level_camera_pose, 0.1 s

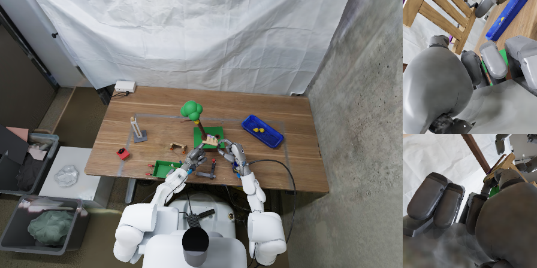R 112 1092 584, -89 18 43, -30 47 -83, 11, tips -25 -156 231, -24 -173 232, -7 -141 131, 15 -145 126, 32 -145 125. L 46 1097 602, 77 -37 52, 15 90 41, 32, tips -49 140 238, -48 180 238, -17 134 146, 1 139 144, 16 149 121. Camera 1299, 2 86 51, 100 -2 0
R528773396411518543470547417011t500500500i500500500m500500500r500500500l500500500 L511774400577463552515590541032t500500500i500500500m500500500r500500500l500500500

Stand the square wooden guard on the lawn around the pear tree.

R528773396411518543470547417000 L512774400578463551515590541000t505511496i504488496
